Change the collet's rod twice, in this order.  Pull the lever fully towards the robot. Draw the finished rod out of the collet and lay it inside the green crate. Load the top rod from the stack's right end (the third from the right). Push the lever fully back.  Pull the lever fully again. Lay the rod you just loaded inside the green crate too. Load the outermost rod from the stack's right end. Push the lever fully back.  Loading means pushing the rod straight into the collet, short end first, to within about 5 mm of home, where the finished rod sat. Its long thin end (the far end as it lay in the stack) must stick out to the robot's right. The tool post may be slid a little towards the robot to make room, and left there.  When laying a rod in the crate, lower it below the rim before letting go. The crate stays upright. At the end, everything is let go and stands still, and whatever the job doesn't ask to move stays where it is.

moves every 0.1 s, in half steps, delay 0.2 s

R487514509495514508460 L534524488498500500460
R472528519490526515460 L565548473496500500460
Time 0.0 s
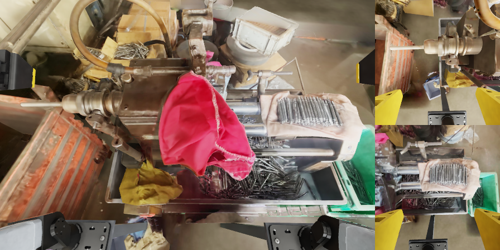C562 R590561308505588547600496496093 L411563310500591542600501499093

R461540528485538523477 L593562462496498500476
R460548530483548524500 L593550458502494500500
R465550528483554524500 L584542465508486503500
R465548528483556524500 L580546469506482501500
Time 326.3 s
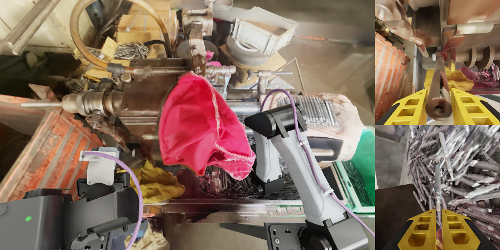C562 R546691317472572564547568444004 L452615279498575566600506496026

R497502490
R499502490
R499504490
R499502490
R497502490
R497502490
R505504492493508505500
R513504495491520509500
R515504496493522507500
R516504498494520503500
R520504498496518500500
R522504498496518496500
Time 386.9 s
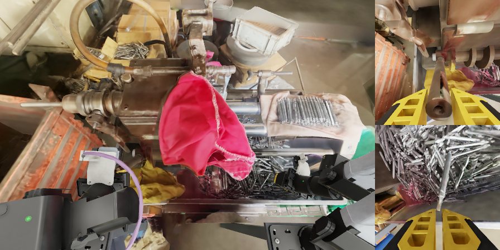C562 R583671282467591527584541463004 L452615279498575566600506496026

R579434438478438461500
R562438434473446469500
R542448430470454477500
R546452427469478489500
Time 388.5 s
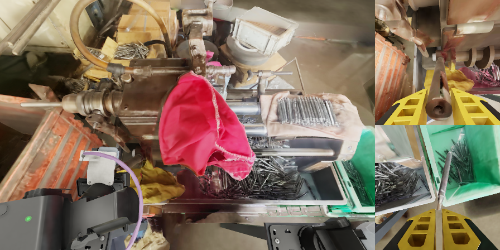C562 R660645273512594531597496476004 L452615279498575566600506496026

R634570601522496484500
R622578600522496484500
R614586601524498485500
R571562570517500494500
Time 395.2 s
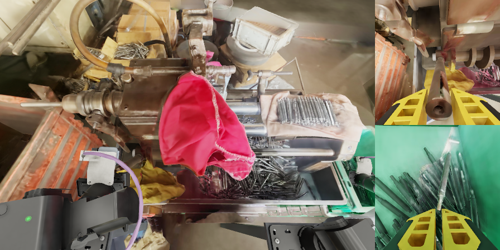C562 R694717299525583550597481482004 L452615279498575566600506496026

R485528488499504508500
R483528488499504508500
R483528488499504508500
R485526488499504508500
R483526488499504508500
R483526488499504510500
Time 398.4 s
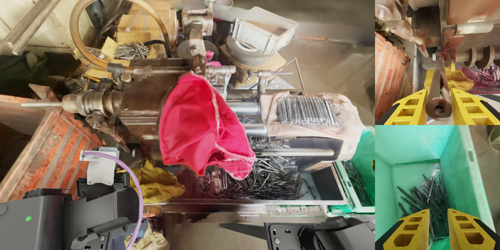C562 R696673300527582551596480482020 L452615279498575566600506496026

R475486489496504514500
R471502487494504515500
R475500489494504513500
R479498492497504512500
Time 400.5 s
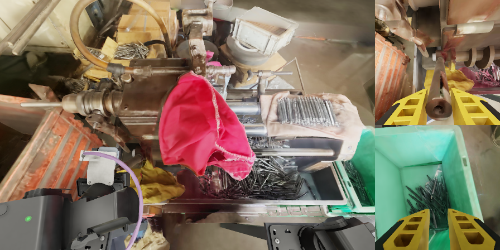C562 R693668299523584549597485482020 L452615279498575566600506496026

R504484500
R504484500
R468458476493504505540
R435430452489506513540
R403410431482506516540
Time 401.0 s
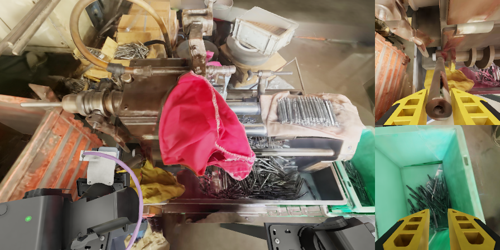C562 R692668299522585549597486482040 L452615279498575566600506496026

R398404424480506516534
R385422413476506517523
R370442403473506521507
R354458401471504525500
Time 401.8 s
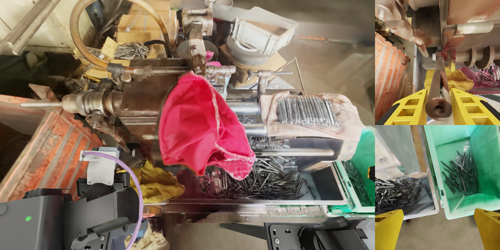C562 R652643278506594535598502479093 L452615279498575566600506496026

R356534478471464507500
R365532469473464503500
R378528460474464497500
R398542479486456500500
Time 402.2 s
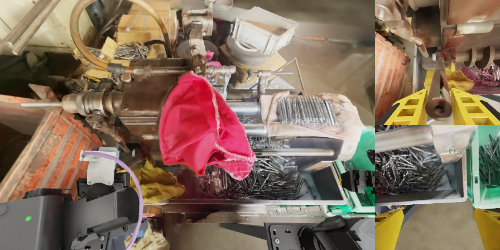C562 R627647275493597524599508494093 L452615279498575566600506496026

R411554502496446504500
R421566519505440509500
R416574529509436513500
R428568532518446518500
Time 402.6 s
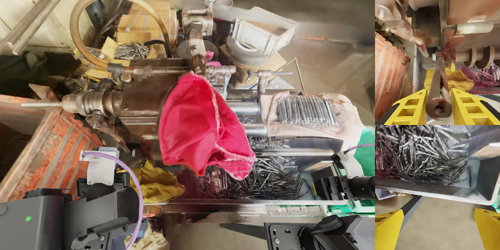C562 R610653274486597517598511517093 L452615279498575566600506496026

R446558536526454521500
R459552540534462522500
R461550540536464522500
R465544546540466521500
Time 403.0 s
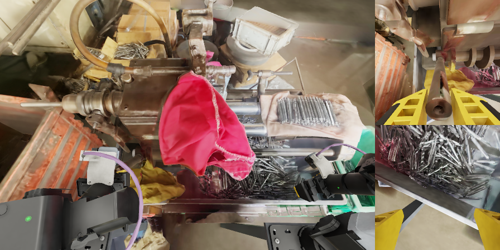C562 R600663277470593519589520541093 L452615279498575566600506496026

R466542549544466519500
R463540546546466519500
R457540542546466519500
R453538539548468517500
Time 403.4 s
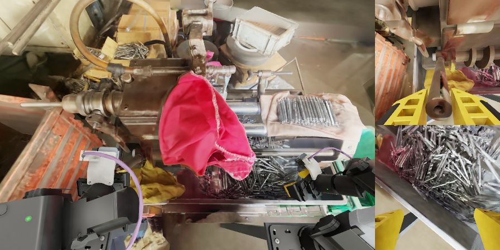C562 R595671282457585529580521556093 L452615279498575566600506496026

R451534539549468515500
R452532537551470514500
R451530539553470514500
R452528537555472512500
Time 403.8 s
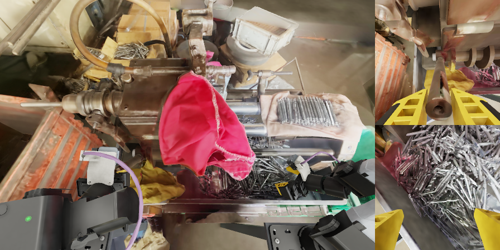C562 R589678287446575539570514570093 L452615279498575566600506496026

R452526537555472510500
R452522535553474508500
R450522533551476508500
R449522528545478509500
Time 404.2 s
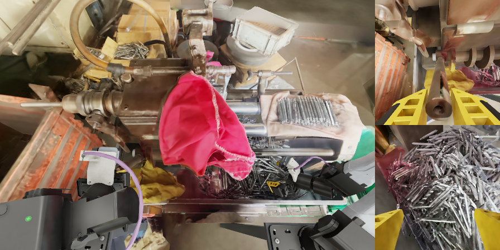C562 R585683292439564547561501579093 L452615279498575566600506496026

R447524524541480511500
R440528513531482513500
R435532507520482516500
R430534498506486519500
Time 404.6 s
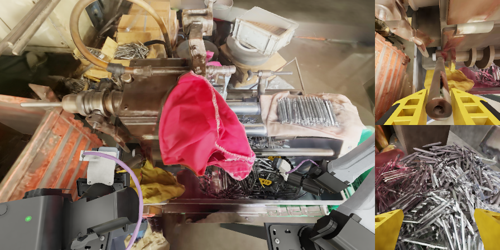C562 R578688298431551552551483584093 L452615279498575566600506496026

R430536494496488522500
R428536492483492522500
R430538494475496523500
R432534500469498523500
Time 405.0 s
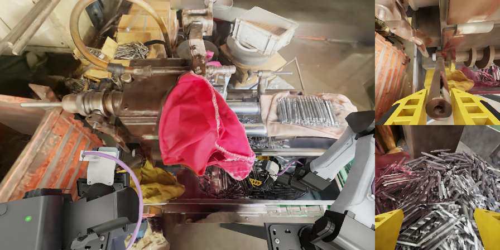C562 R569694299424546546544484589093 L452615279498575566600506496026

R435534507468500521500
R455522503474502517500
R474514497482504514500
R487508489487506511500
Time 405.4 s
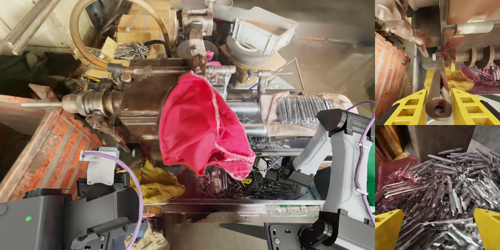C562 R559699301419546537540497592093 L452615279498575566600506496026

R492508485491506509500
R490508481491504507500
R488508479493502507500
R489508477493500507500
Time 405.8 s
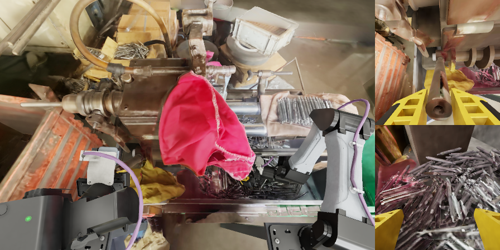C562 R559699302420546538542500591093 L452615279498575566600506496026

R489508475493500507500
R489508475493500507500
R487508474493500507500
R487508474493500507500
R487508474493500507500
R489508475493500507500
R482512464489500509500
R477514457485500510500
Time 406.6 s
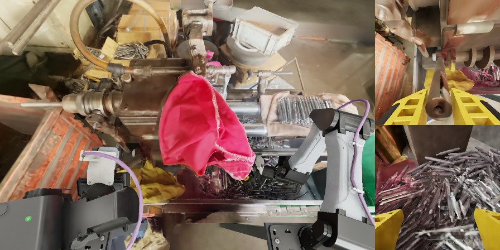C562 R559699302420546538543501590093 L452615279498575566600506496026

R477512469487502513500
R478510481490504515500
R481504504494504515500
R483500522498506514500
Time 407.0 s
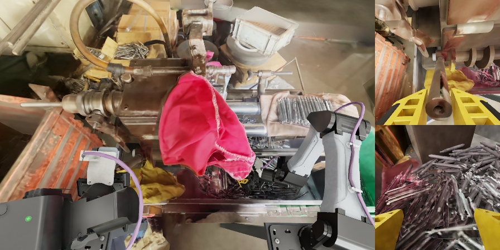C562 R557701299419546537544506590093 L452615279498575566600506496026

R488496535503506510500
R490496533503504508500
R491498527501504508500
R492500521501502506500
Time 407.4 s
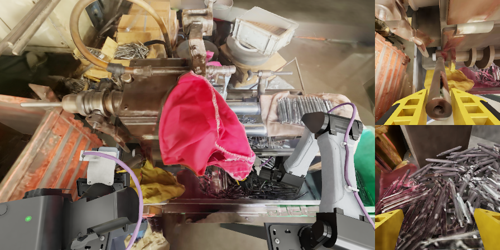C562 R556701303418542539546509588093 L452615279498575566600506496026

R490500515
R491502509500500502500
R493500507502500502500
R495498509
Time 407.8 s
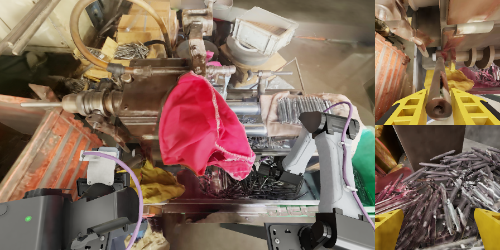C562 R556700307418541540548509587093 L452615279498575566600506496026

R497498510504500500500
R497498508
R497498506
R496500504
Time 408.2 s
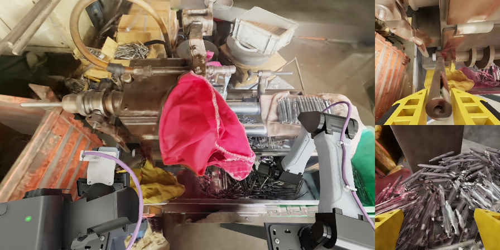C562 R555700308418541541548509587093 L452615279498575566600506496026

R496500504
R496500504
R496500504
R496500504
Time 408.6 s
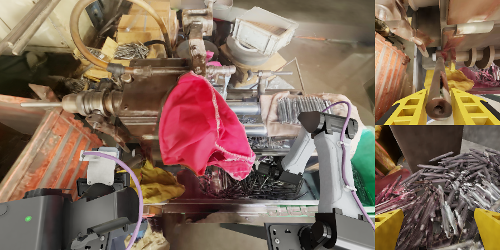C562 R555700308418540541548509587093 L452615279498575566600506496026

hold
hold
hold
hold
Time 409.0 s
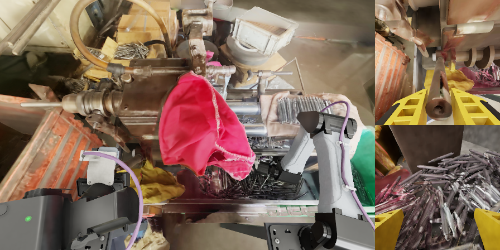C562 R555700309418540541548507587093 L452615279498575566600506496026

R500502496
R498502496
R500502500
R500504504500502498500
R499504508
R499506510498502496500
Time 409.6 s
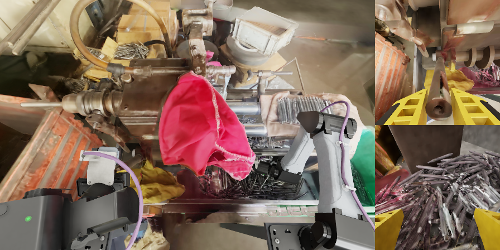C562 R555700310418540542548507587093 L452615279498575566600506496026

R501508512498504496500
R503508512499506494500
R505512511497506492500
R507516507495508489500
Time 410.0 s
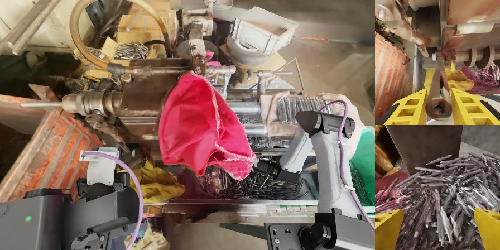C562 R554699311418539542548506588093 L452615279498575566600506496026

R509520505493508487500
R511520505493508487500
R511522505493508487500
R511520505493508487500
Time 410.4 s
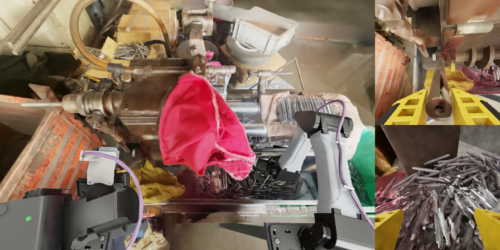C562 R554700312420541543549506587093 L452615279498575566600506496026

R509520505495508487500
R510518503495506489500
R510516503497506490500
R508514501497506492500
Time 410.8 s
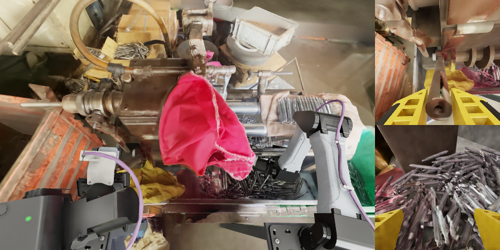C562 R555701313421544543551506586093 L452615279498575566600506496026

R508514501497504492500
R508512501497504492500
R506512501497504494500
R506512499497504494500
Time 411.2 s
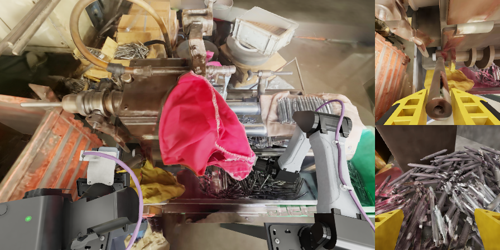C562 R555701313422545544552506585093 L452615279498575566600506496026

R506512501497504494500
R506512499497504494500
R508512501497504494500
R508512501499504492500
R506512499499504492500
R506512499497504492500
R506512499497504494500
R506512499497504494500
R508512499497504494500
R508514499497504492500
R510516501497506490500
R512518501495506489500
R512518501495506489500
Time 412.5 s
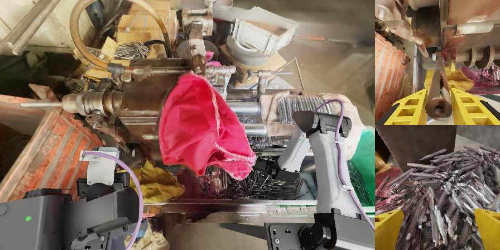C562 R555701313423545544552506585093 L452615279498575566600506496026

R512518501495506487500
R512520499495506487500
R512518501495506489500
R512518501495506489500
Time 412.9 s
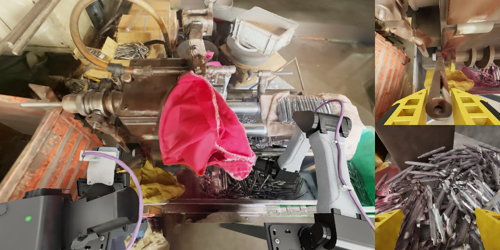C562 R556702314424547545553505585093 L452615279498575566600506496026

R510516499495506491500
R508516497495506491500
R510516499495506491500
R510516499495506491500
R510516499495504491500
R510516499495504491500
R510516499495504491500
R509516495495504491500
R509516495495506491500
R509514495495506491500
R508514497495504491500
R508514499497504492500
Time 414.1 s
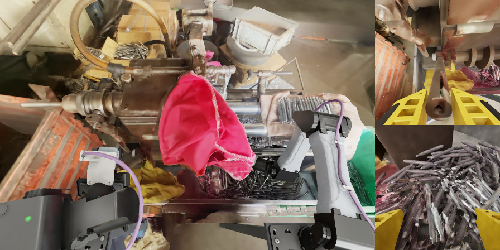C562 R556703314425548545554505584093 L452615279498575566600506496026

R508514499497504492500
R508514499497504492500
R509514493495504491500
R508516487493506491500
R506514483491506493500
R506514479489506493500
R505514476489504495500
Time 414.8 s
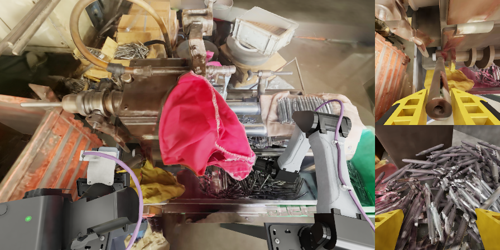C562 R556703314426549546554504584093 L452615279498575566600506496026

R503514474489504495500
R501514470487504494500
R502514468487504494500
R502514466486504496500
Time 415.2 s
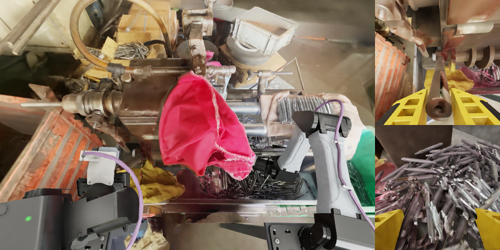C562 R556703314426550546555504584093 L452615279498575566600506496026

R500512466486504496500
R500510466488502497500
R498508468488502499500
R499504472490502499500
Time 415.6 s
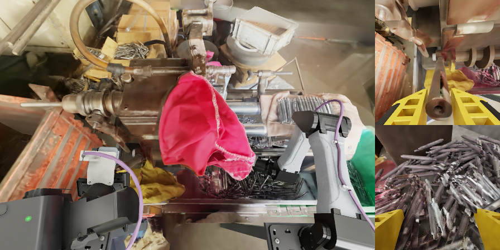C562 R557704312427552545555505583093 L452615279498575566600506496026

R499504474492502499500
R499504476492502499500
R499504476492502499500
R499504476492502499500
R499504476492502499500
R499504476492502499500
R499504476492502499500
R499504476492502499500
R499502476492502499500
R499504476492502499500
R499504476492502499500
R499504476492502499500
R499502476492502499500
R499502476492502499500
R499502474492502501500
R499502472490502503500
R499500470487502505500
R498500466487502507500
R498500464485502506500
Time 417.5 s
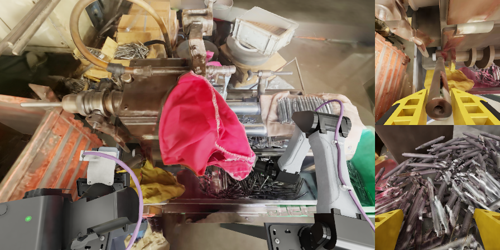C562 R557705311428553544556506583093 L452615279498575566600506496026

R496500463485504508500
R496500461485504508500
R496498459483504508500
R497498457481504510500
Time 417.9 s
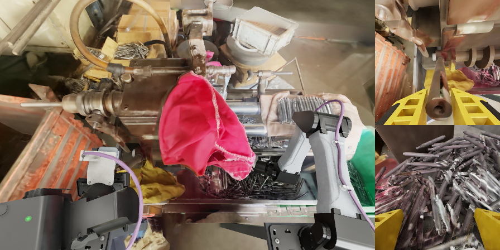C562 R557705311428553544555506583093 L452615279498575566600506496026

R497498453481504510500
R497498453481506510500
R499498456481506510500
R499498456479506510500
R499500454477508509500
R499500456479506510500
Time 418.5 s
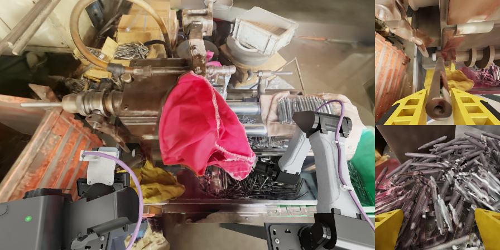C562 R556704310427553544555507583093 L452615279498575566600506496026

R499500458481506508500
R499500458481506508500
R499500458481506508500
R499500458481506508500
R499500458481506508500
R499500458481506508500
R499500458481506508500
R499500458481506508500
R499500458481506508500
R499500458481506508500
R499500458481506508500
R499500458481506508500
R499500458481506508500
R499500458481506508500
R500500500500500500500
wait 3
R506502499498502500495
R510504499498504498495
R512504499496506498495
R514504502496508500495
R518504502496508500495
R520504502494510499495
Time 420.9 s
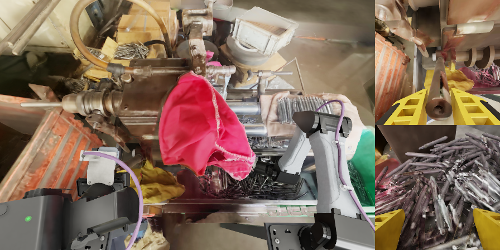C562 R556704310427552544554505584087 L452615279498575566600506496026

R518504500494510499495
R518504500494510499495
R516504500494510499495
R516504500494510499495
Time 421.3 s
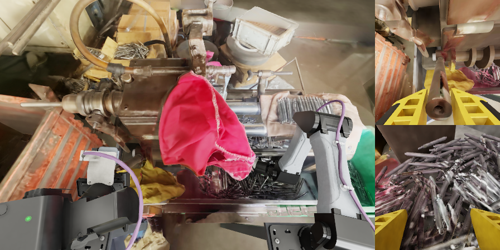C562 R557704310427552544554505584080 L452615279498575566600506496026

R516506500494508499495
R516506500494508499495
R516506500494508499495
R516506502494508497495
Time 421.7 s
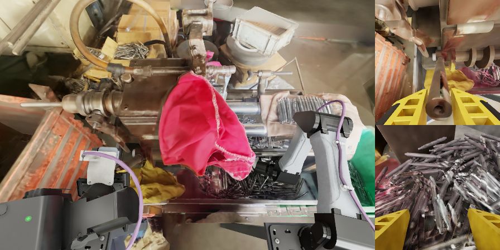C562 R557704310427552544555506584073 L452615279498575566600506496026

R514506502496508498495
R514506502496508498495
R514506504496508498495
R514506502496508498495
